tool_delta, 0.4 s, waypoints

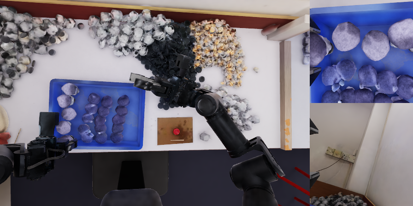R 5 596 61, -93 -30 20, -22 91 35, 62. L -259 737 -168, 1 100 -1, 100 -1 -5, 56. Camera 854, 12 99 -2, 99 -12 0

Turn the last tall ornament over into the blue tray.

R500500500500500500501 L500500527500500500489
